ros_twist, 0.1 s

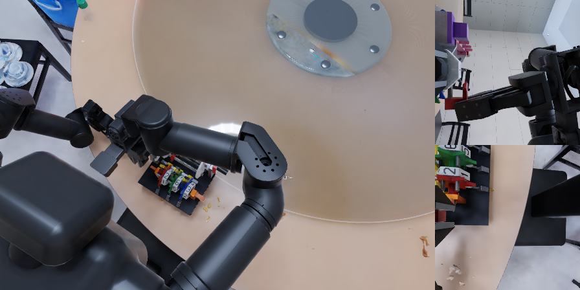R 212 91 214, -25 -1 -97, -1 100 -1, 14. L 268 141 177, 0 -96 26, -100 0 -1, 26. Camera 162 -221 1010, 26 16 -95, 52 -85 0

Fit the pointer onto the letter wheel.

right_twist: {linear: {x: 0.008, y: 0.005, z: 0.000}, angular: {x: 0.00, y: 0.00, z: 0.00}}
right_gripper: {position: 0.000}
left_twist: {linear: {x: 0.000, y: 0.000, z: 0.000}, angular: {x: 0.00, y: 0.00, z: 0.00}}
left_gripper: {position: 0.000}
